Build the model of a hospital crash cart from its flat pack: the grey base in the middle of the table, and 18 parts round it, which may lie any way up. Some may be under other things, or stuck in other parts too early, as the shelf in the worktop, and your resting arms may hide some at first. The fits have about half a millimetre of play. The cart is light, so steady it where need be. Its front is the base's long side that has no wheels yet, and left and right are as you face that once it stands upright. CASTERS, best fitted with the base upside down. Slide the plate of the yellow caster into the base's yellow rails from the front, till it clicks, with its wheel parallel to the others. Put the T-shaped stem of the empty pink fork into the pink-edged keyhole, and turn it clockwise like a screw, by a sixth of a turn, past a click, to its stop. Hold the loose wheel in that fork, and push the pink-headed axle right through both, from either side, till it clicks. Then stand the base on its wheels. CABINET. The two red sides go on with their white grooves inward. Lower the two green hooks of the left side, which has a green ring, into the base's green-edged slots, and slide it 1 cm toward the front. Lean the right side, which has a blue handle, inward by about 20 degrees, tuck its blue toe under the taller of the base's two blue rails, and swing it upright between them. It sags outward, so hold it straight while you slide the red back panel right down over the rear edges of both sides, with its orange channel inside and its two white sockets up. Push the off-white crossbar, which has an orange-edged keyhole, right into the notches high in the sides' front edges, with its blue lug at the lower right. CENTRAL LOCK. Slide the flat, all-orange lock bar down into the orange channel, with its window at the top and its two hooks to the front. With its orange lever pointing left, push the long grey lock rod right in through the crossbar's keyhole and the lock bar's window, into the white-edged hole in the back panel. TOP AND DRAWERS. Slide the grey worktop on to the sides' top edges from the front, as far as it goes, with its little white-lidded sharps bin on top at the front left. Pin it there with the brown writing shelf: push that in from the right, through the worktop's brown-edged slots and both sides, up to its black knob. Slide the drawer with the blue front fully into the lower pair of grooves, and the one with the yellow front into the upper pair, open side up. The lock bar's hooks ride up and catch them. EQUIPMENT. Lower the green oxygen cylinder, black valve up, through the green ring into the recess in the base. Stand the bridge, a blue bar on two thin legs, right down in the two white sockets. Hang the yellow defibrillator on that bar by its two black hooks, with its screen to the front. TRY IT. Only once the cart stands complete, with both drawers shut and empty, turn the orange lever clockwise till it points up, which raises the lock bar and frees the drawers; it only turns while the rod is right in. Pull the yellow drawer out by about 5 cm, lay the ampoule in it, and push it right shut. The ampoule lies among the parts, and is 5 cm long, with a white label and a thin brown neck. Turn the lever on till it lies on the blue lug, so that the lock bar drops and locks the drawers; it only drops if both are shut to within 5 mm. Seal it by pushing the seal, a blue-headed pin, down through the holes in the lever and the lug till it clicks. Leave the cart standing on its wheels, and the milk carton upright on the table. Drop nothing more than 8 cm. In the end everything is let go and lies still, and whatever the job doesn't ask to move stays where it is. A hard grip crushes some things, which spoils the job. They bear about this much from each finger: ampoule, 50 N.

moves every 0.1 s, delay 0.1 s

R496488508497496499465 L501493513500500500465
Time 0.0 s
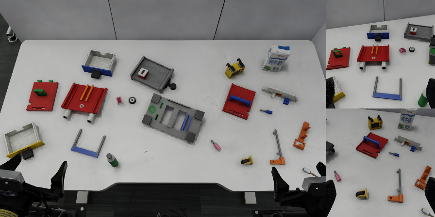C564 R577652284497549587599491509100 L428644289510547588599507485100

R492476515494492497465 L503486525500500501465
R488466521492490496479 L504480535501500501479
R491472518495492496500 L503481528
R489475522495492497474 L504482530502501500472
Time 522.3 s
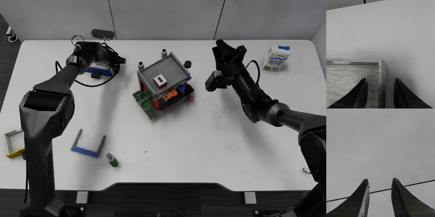C564 R539650377459496591520402505024 L450701400512587548598499479028

L502507505
L502507505
L502506504
L502503502
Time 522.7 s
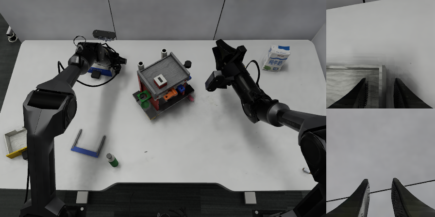C564 R539650377459496591520402505024 L450704401512587548598499479028

L502501501
hold
L502499500
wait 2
L501499500500500499473
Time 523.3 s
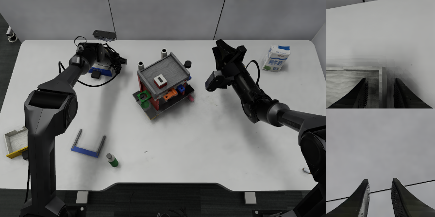C564 R539650377459496591520402505024 L450704402512587548598499479028

L501499500500500499473
L500499500500500500487
L500500499500500500494
L500501499500500500494
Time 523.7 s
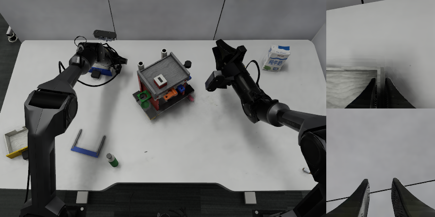C564 R539650377459496591520402505024 L450704402512586549598499479007

L500501499500500500494
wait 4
R486500493495497503510 L500496499
R473500486490493506510 L500490499
R472499485490492506506 L500490499
R467498480489491506511 L500485499
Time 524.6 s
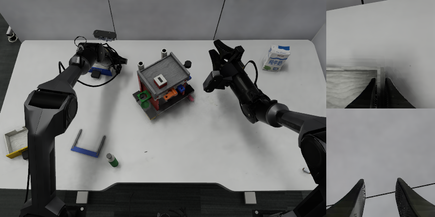C564 R536651375456500590523403511033 L450704402512586549598499478007

R465497476487490506511 L500478500
R470498479489492505506 L501478501
R470499476487492505505 L504472504502499499494
R469499472486491506500 L507468506503498498494
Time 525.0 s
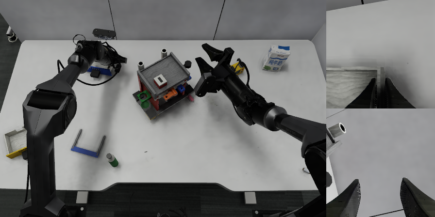C564 R526650369448508585528408526045 L451701401512587548598498479007

R473499475488492505500 L507470506503499498494
R472500471486493505500 L512465507505498496494
R472501468485493504500 L517462509506497495494
R476501471486494503500 L517465508505497495494
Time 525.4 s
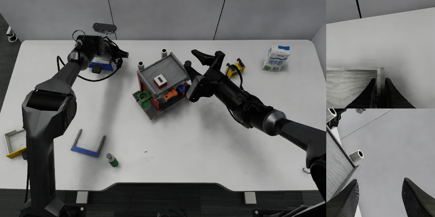C564 R518650363442515580531413539048 L453696402513586550598496480007

R480502471486495503500 L521461509505496493494
R481502470486496502500 L524459509506496492494
R481502467485496503500 L527456509507495490494
R487502475490497502500 L520464506505496493494
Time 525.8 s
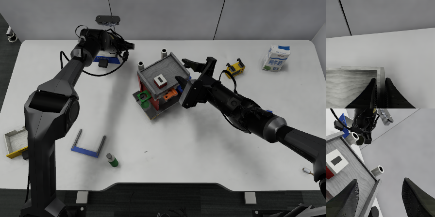C564 R511650355437524574533422553048 L459687405517582554598491483007

R489504475490498501500 L520463505505496492494
R490506473488498500500 L522461505505496491494
R489507468486499500500 L526456505506496490494
R492506475488499500500 L521462504505497492494
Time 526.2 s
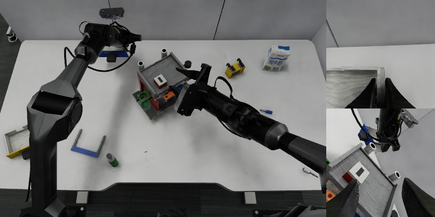C564 R506650346435532569534431564048 L468678407522577560598482488007

R494508474489499499500 L522460502505497491494
R496509472487501500500 L523458501505497490494
R497510468486501499500 L526454500506496489494
R498509474489501499500 L521461500505497491494
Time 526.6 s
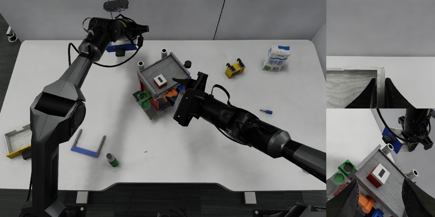C564 R504651339435539565534439571048 L474670408526573563596474490007

R501511475488502499500 L521460498505498491494
R502512473488503498500 L521458498505498490494
R503514469486504497500 L524453497505497488494
R503511475489503498500 L520459497504498490494
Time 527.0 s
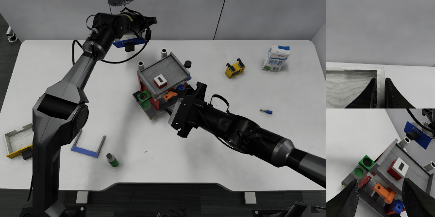C564 R504654330437549560536450579048 L483660408532567567593464492007

R506513476489505498500 L521459494504498490494
R509514475490506496500 L522458492503498489494
R511516472489507495500 L525454491503497487494
R510513479492505496500 L519460492503498490494
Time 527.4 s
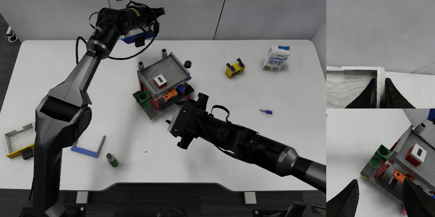C564 R505657324440557557539459582048 L489652407537562569589455493007

R513514480493506496500 L520460490503498489494
R515516478492507495500 L521459489502498487494
R518518476490509494500 L525455487501498485494
R515513482493506495500 L519462489501498488494
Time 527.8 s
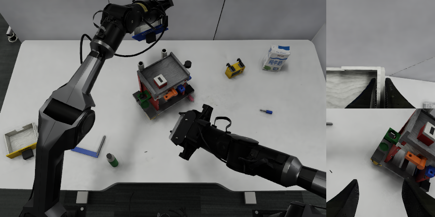C564 R508662316448565555546466582048 L498641404543555571582443495007

R518514483494508494500 L520464486500498487494
R522516481494510494500 L522467484498498486494
R524518480493511494500 L523465484498498485494
R529518481495513493500 L528463480497498482494
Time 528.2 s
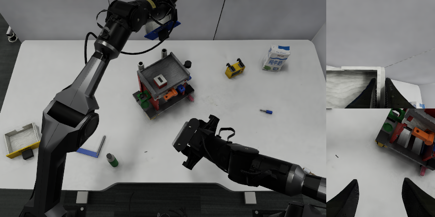C564 R514666311457572555552470580048 L506632401549550572573432498007

R532517482496514492500 L530466478494498480494
R527512487497511494500 L523475483495498484494
R530510489499512494500 L523477482493498484494
R533510489500513493500 L524483481490497483494
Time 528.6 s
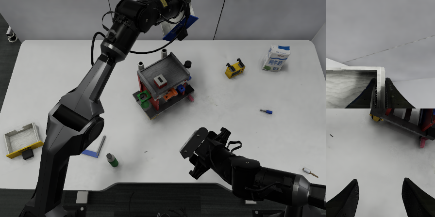C564 R522670305469577556562471573048 L515625395556545570559419504007

R541509489502518493500 L528488479487497481494
R546507492504520493500 L530496479484497481494
R541513505506519495500 L529506481482496483494
R533521518507516496500 L527512483481496485494
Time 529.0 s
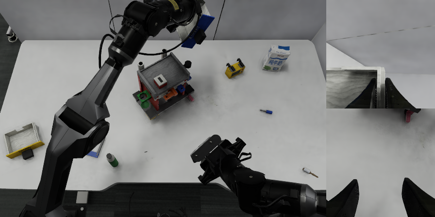C564 R533673302484578561572467561048 L524622388562543566542411519007

R521518517505509497500 L517510488486497490494
R510511510503503497500 L516514489486496491494
R503505503 L517518489484495491494
R502504500 L520527487480494490494
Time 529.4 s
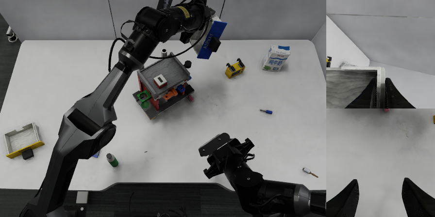C564 R538677306492574566579464550048 L531627384564546561529411536007

R503504500 L522534485478494491494
R503504500 L515524489484496495494
R503503500 L514526487485496497494
R502502500 L515528485484496497494
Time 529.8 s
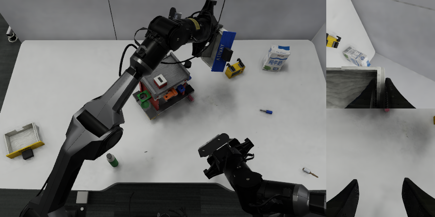C564 R539677306493574566578462551048 L538637380565553555519419555007

L514525485485496497494
L514529482486496500494
L513534480486497502494
L514537478486497504494
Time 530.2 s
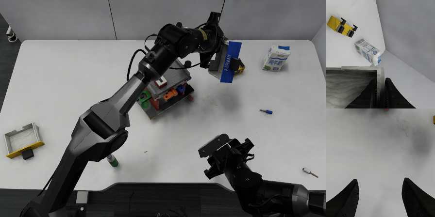C564 R539677306493574566577462551048 L543645374565559548514428568007

L509527484490498504494
L506527483493499506494
L504527480494501509494
L505531476495501510494
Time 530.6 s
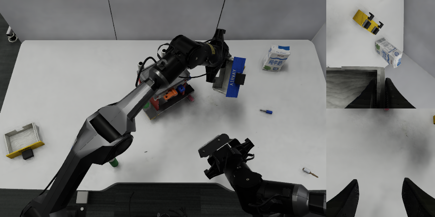C564 R539677306493574566577462551048 L547657367561568541516438577007

L504519482497501508494
L501521480499503510494
L498520478501506513494
L496523477501507514494
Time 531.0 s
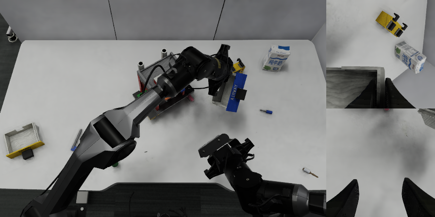C564 R539677306493574566577462551048 L549666360555575536525444579007

L495521475503510516494
L492519473505512518494
L489518472507515519494
L487517472507515519494
